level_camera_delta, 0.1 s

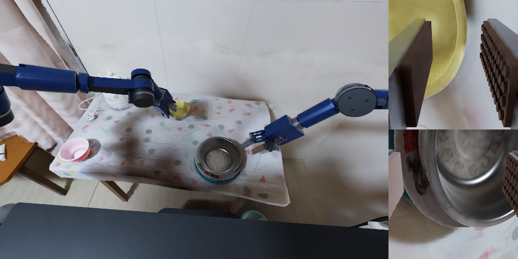R 209 546 344, -58 82 4, -81 -58 7, 49. L -112 605 595, 18 90 40, -37 44 -82, 24. Base. Head 4 51. Camera 671, 0 78 62, 100 0 0

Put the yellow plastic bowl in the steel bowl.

R507493499500500500501 L502509504500500500502 B500500500 E499499
